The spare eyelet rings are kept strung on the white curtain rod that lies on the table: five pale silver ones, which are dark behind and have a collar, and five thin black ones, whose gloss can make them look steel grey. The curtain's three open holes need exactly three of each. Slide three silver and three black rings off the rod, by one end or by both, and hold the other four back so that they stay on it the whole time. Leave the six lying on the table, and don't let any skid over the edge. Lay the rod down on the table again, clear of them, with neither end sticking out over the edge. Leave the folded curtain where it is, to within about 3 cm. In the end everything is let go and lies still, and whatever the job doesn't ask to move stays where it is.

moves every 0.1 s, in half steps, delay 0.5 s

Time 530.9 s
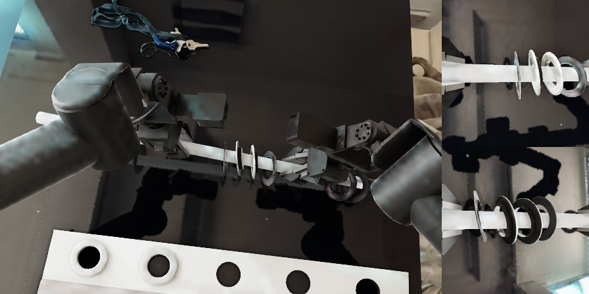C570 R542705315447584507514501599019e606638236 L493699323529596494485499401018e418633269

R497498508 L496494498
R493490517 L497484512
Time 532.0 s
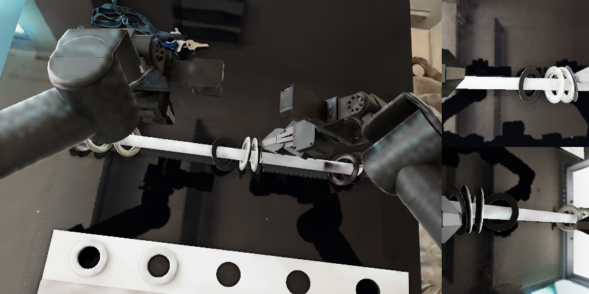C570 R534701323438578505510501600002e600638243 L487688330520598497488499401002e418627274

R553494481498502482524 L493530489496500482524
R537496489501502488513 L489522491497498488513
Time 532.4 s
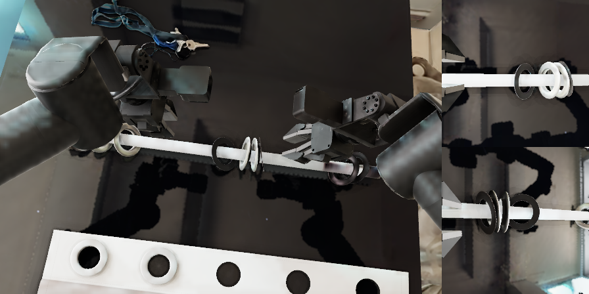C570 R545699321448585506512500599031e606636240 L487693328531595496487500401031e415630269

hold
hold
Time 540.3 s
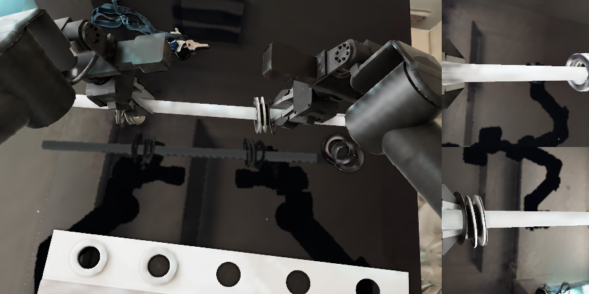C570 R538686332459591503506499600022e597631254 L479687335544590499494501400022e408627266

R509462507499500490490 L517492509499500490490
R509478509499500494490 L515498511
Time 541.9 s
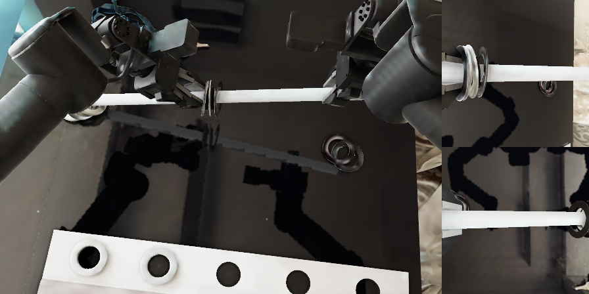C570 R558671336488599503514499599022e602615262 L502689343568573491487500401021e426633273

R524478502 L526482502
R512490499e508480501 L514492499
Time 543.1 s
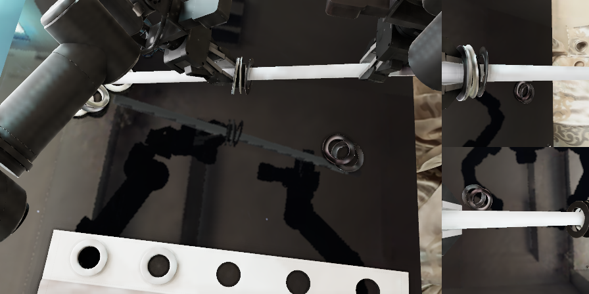C570 R569660341490599503516499599022e607604263 L515680349570571488484500401021e438629280

R495508490 L493504491500500502490
R490514481500500502490 L486506481500500504490
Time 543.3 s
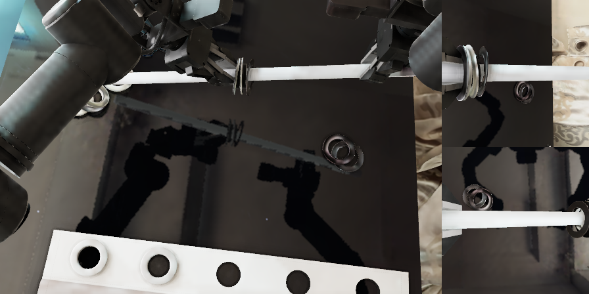C570 R570660341491600503516499599022e607604263 L515681349570571488484500401021e438629280

R477534462501498508490 L472516458501498508490
R469546446501498512490 L461522443503498512490
R462556431499498516490 L456526428501498514490
R459560425502498518490 L451528420501498514490
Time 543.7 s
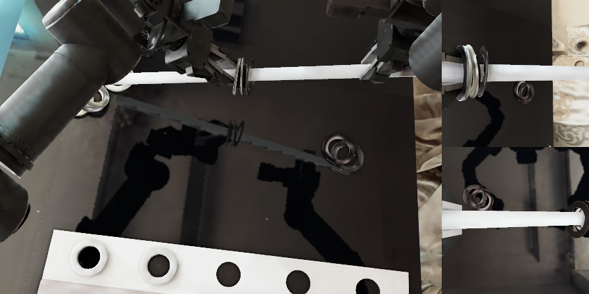C570 R570660340491600503516499599022e607605262 L515681348569571488484500401022e437629279

R457562421501498516490 L451530418501498514490
R457562421499498516490 L453530418501500516490
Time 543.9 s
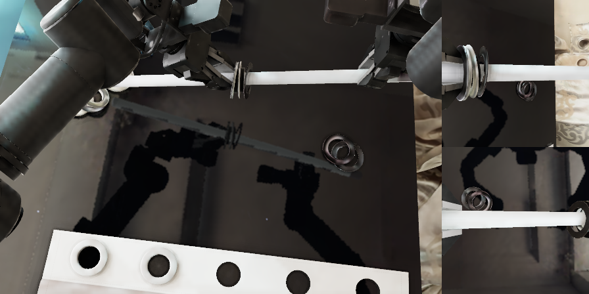C570 R568662338490599503516499599022e608606261 L513681346568572489484500401022e434630278

R459564425499498516490 L455532422501500516490
R459566427499498516490 L455536422501498514490
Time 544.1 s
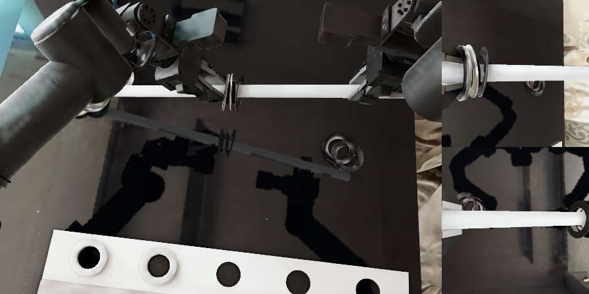C570 R564668331484599504515499599022e612611256 L508684338564577491485500401021e426632273

R460570429499498516490 L457540423501498512490e457510450
R460572431499498516490 L457542425499500512490e461510449
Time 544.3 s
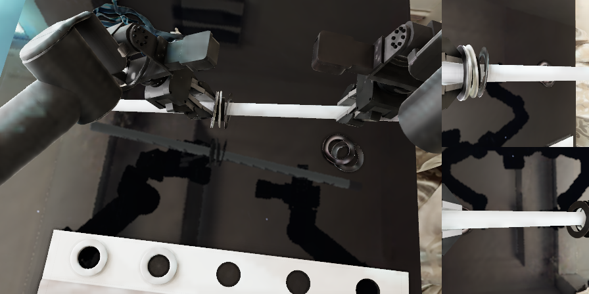C570 R560674323478597505514498599022e614615251 L503687331560580492487500401021e419633269

R460570433499498514490 L459542427499498512490
R460570435499498514490 L462542429499498512490
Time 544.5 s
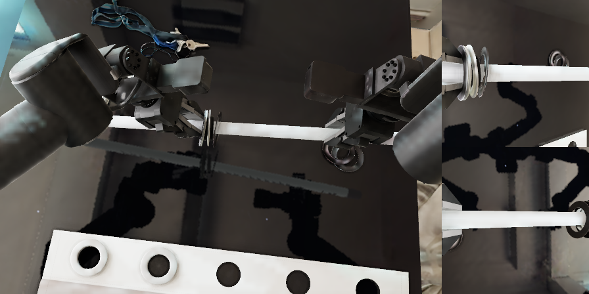C570 R556680316473596506514498599022e616620245 L498690323555584493487500401021e413634264

R469568446499498510490 L471546442499500510490
R476562458499498508490 L478548456499500508490
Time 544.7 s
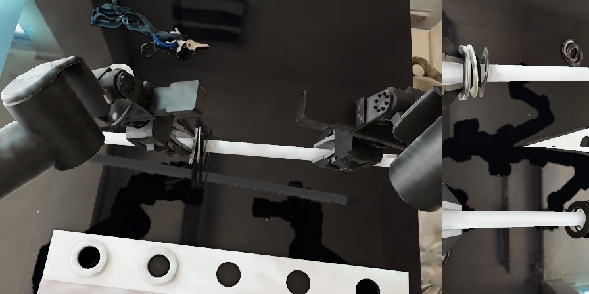C570 R553685311469595506513498599022e616623241 L495693318551586494488501401021e409634261

R486550477 L488542473
R491540489 L495538484
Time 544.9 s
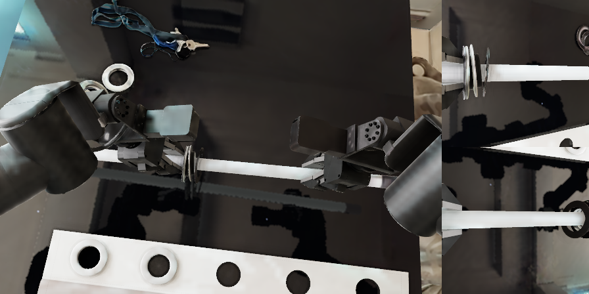C570 R549693304464593506512498599022e617627236 L490697311548588495488501401021e405635256

R496526496 L497526494
R498514496 L499516494
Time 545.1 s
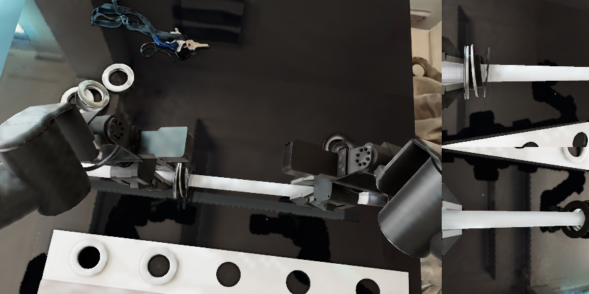C570 R545699299460591506512498599022e617630231 L487701305544590496489501401021e403635252

R498508498498500502523 L500510496500500500524
R498506500498500502523 L500508496500500500524
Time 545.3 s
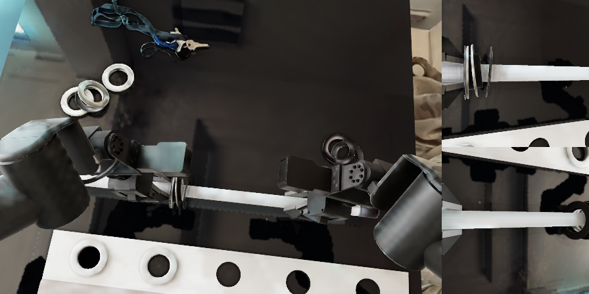C570 R543705296458591506511498599022e616632229 L485705302542591496489500401021e402635250

R498504496498502500520 L498508498500498500520
R498502496498502500506 L492504505500498500506
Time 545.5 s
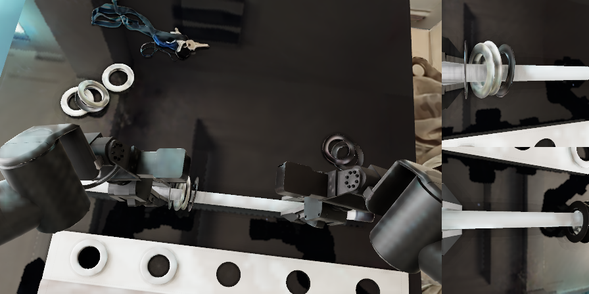C570 R543708295458590506511498599022e615633228 L484708301541591496489500401021e402636250

R495500494 L493502507
R495502494 L491502507
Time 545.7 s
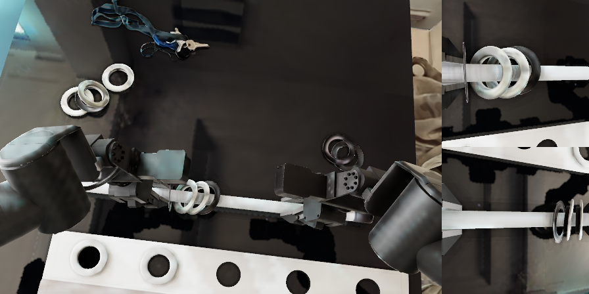C570 R543709295458590506511498599023e615634228 L485709300541591495489500401023e402636249

R495502494 L491502507
R495502494 L493502507
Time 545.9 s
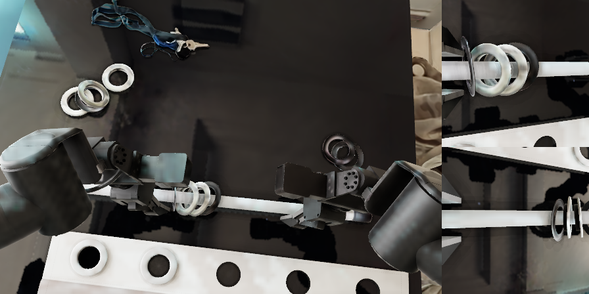C570 R543710295458590506511498599041e615634228 L485710299542591495488500401041e402636249

R498500496 L494502505
R500500498 L496502502
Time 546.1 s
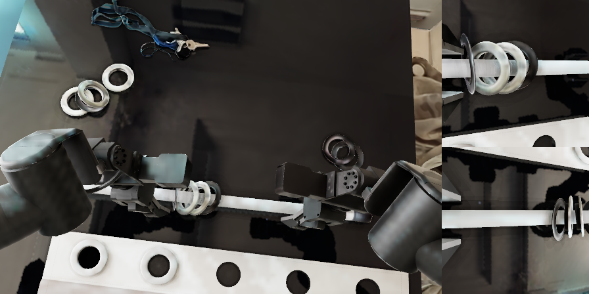C570 R543710295458590506512498599044e615634228 L486710299542590494488500401044e402636249

hold
hold
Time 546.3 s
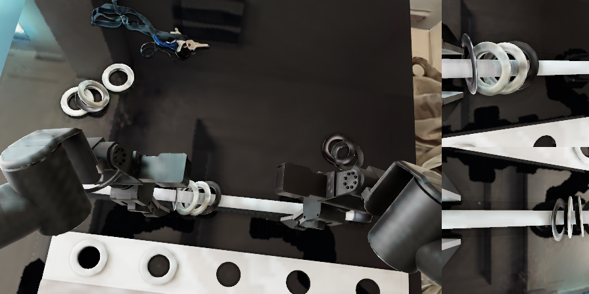C570 R543710295458590506512499599044e615634228 L485710299542591495488500401044e402636249

R504490500 L496490500
R506480499 L494480501
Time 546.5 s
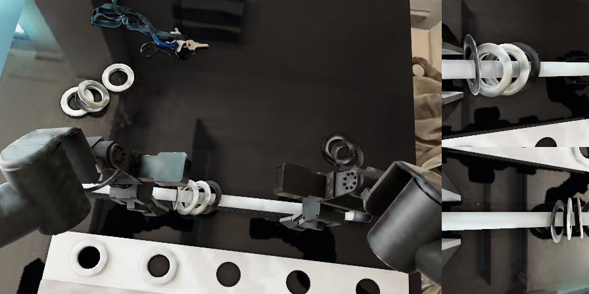C570 R543710295457590506512499599044e615634228 L485710300542591495488500401044e402636249

R516458501500500500514 L488456501500500500514
R522440500502500500514 L484438501500500500514
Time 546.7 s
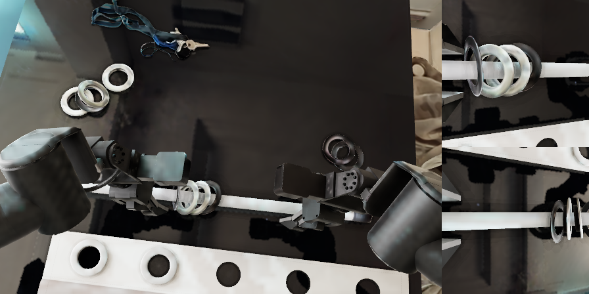C570 R543710295457590506512499599044e615634228 L485710300542591495489500401044e402636249

R530422503504500500521 L479420508502500500522
R530414501502500500514 L474412506502500500515
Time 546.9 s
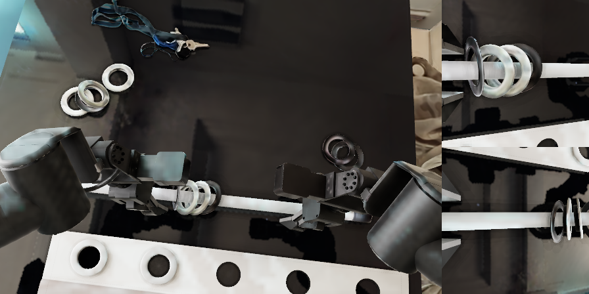C570 R543710295457590506511499599044e615634228 L484710300542591495489500401044e402636249

R535412505502500498519 L473410508502502500519
R532412503502500500513 L472412506502502500512
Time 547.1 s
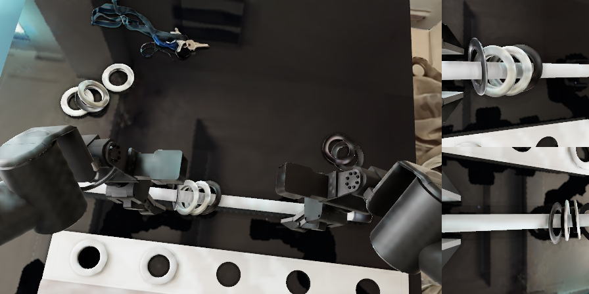C570 R543707294457590505511500599047e616633228 L483708300541591495489499401046e401635249

R524434504504500500512 L480434506502500500512
R518456504504500498506 L488454505502500500506
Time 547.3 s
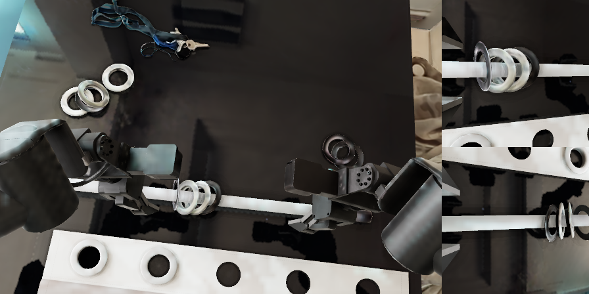C570 R546701293457590505511500599059e619630227 L481701300541591495489499401058e398632249

R508478501 L496478500
R504490504e500504496 L498490500
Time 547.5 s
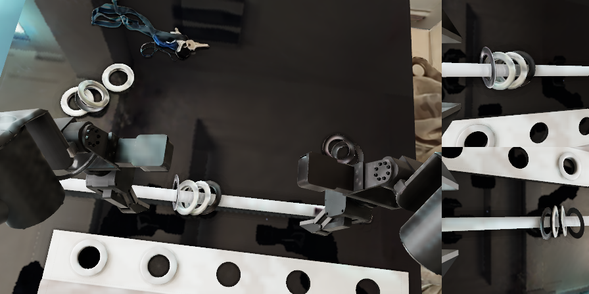C570 R549692293457590505511500599070e622625226 L478692300541591494489499401071e395628249

Re498508496 L502498498
hold
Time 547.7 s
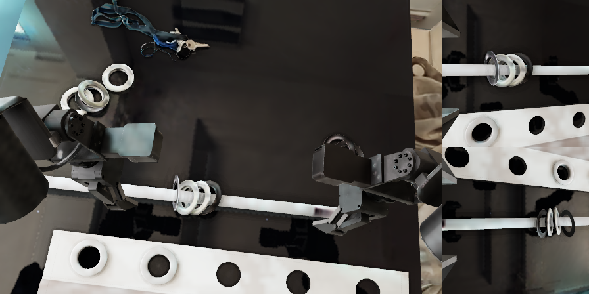C570 R552683293457590505511499599081e625621225 L475683301541591495489499401081e392624249

hold
hold
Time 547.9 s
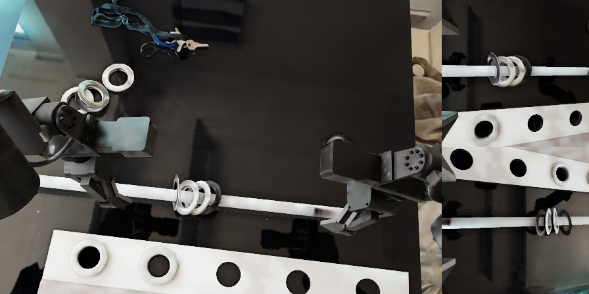C570 R553681293457590505511499599084e626620225 L474681301541591495489500401084e391622249

hold
hold
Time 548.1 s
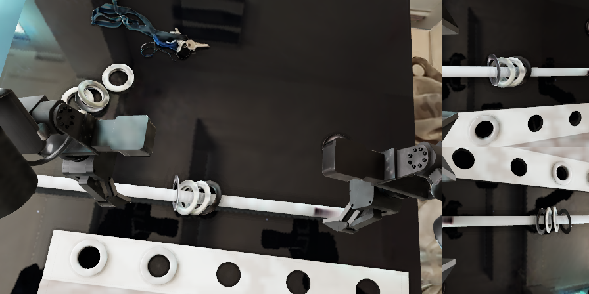C570 R553680293458590506511499599084e626620225 L474680301541591495489500401084e391622249

hold
hold
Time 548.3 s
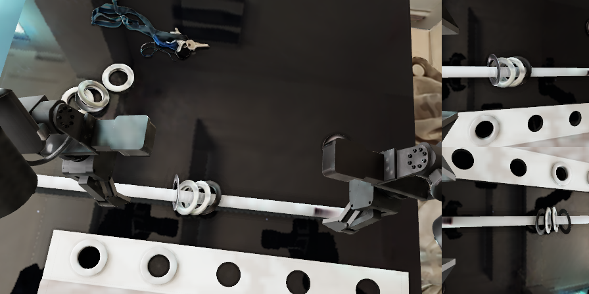C570 R553680293457590506511499599084e626620224 L474680301541591495489500401084e391622249

hold
hold
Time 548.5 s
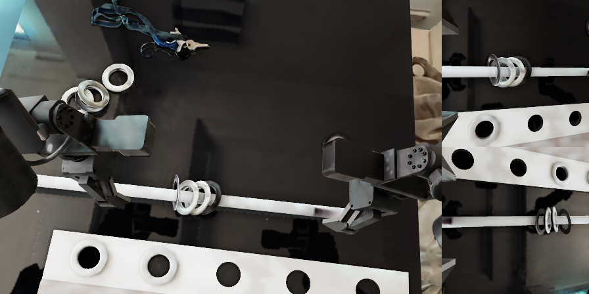C570 R553680293457590506511499599084e626620224 L474680301541591495489500401084e391622249

hold
hold
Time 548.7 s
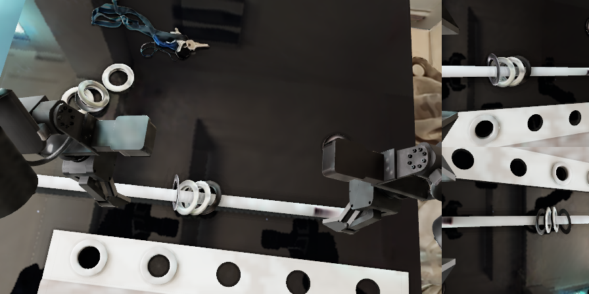C570 R553680293457590506511499599084e626620224 L474680301541591495489500401084e391622249

hold
hold
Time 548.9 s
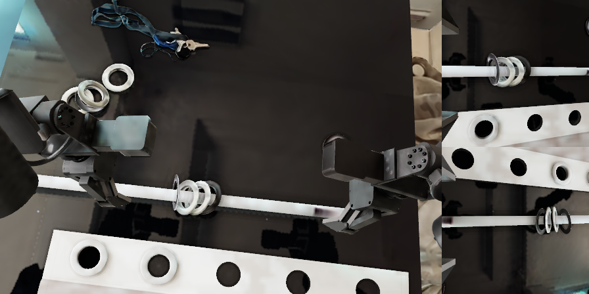C570 R553680293458590506511499599084e626620224 L474680301541591495489500401084e391622249

done
